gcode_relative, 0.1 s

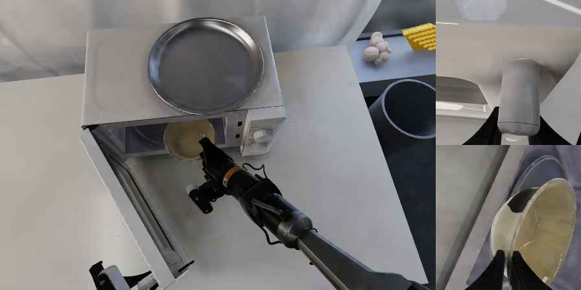R 408 -18 136, 63 41 -66, 55 36 76, 5. L 146 113 183, 37 -61 -70, -85 -53 1, 20. Camera 200 -29 785, 34 -3 -94, -10 -100 0

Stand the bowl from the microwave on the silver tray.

T1 G91 G1 X-6.0 Y-1.8 Z0.4 A-0.1 B0.1 C0.2 S0.0
T2 G91 G1 X0.0 Y0.0 Z0.0 A0.0 B0.0 C0.0 S14.5
